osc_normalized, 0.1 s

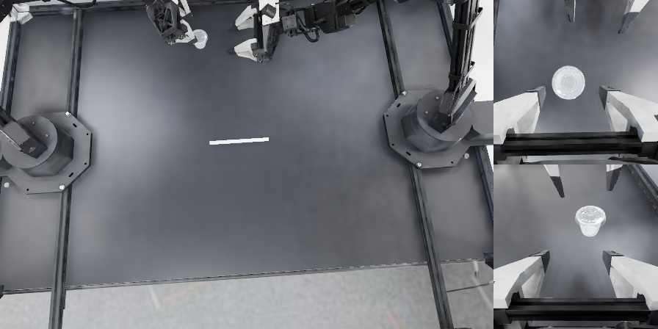R 261 -6 47, 6 93 -37, 100 -7 -2, 61. L 283 100 77, 5 -48 -87, -99 -14 2, 61. Camera -282 -7 817, 27 -1 -96, -6 -100 -1

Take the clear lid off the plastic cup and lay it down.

[0.002, -0.001, -0.001, 0.000, 0.000, 0.000, -1.00, 0.001, -0.001, -0.020, 0.007, 0.005, -0.010, -1.00]
